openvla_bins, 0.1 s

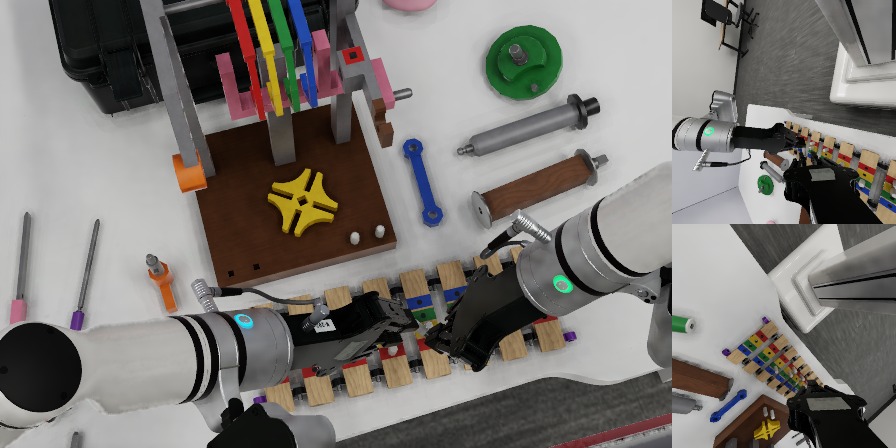R 88 96 763, -48 42 77, -32 73 -60, 3. L 47 86 747, 71 -2 70, -56 59 59, 18. Camera 822, 0 -34 -94

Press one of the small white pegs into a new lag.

128 128 128 128 128 128 0 129 128 129 128 128 128 68
